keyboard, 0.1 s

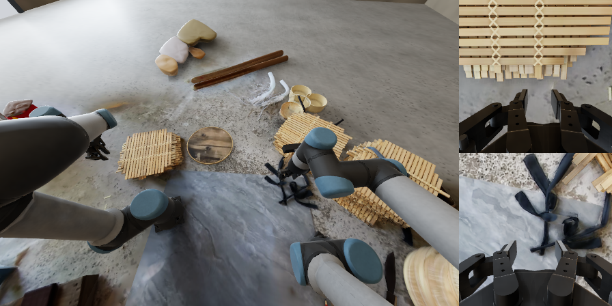R 266 618 261, 0 100 0, 99 0 14, 51. L -670 652 405, 3 100 1, 19 0 -98, 32. Camera 792, 0 84 54, 100 1 0

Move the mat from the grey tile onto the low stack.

L> a1 r2 x1
